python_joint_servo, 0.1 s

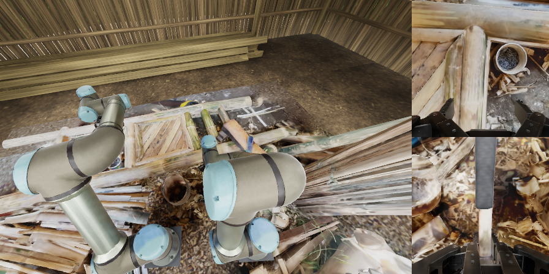R joints 98 -81 134 -143 -91 -8, 380 -31 114, -1 0 -100, -28 96 0, 19. L joints 109 -60 74 -104 -91 3, 606 562 276, -1 -1 -100, -28 96 0, 87. Camera -83 -4 1030, 63 -1 -77, -5 -100 -2
right.servo_j([1.706, -1.413, 2.331, -2.491, -1.580, -0.137])
right.gripper.move(0.019)
left.servo_j([1.898, -1.054, 1.300, -1.812, -1.581, 0.057])
left.gripper.move(0.087)

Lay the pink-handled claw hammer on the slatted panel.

right.servo_j([1.707, -1.427, 2.326, -2.476, -1.581, -0.137])
right.gripper.move(0.001)
left.servo_j([1.901, -1.058, 1.295, -1.804, -1.580, 0.060])
left.gripper.move(0.088)
